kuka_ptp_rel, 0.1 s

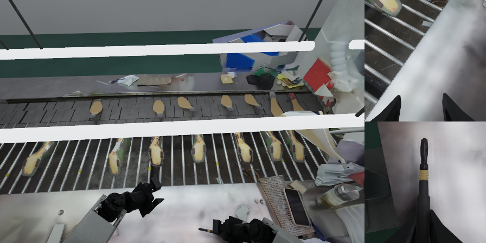R joints 15 -41 37 106 15 -28 39, 264 -102 31, 10 48 -87, 98 -20 0, 14. L joints -20 37 -16 -113 1 30 36, 383 154 150, 38 -59 -72, -84 -54 0, 47. Torso joints -170. Base. Camera 157 62 900, 63 -1 -78, -1 -100 0

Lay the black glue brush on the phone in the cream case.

R: PTP_REL {A1 1.30, A2 -1.19, A3 -2.52, A4 2.79, A5 -1.76, A6 -1.25, A7 -0.22}
R: GRIP(0.0)
L: PTP_REL {A1 1.88, A2 -1.05, A3 -3.29, A4 0.29, A5 -1.81, A6 0.78, A7 0.11}
L: GRIP(46.5)
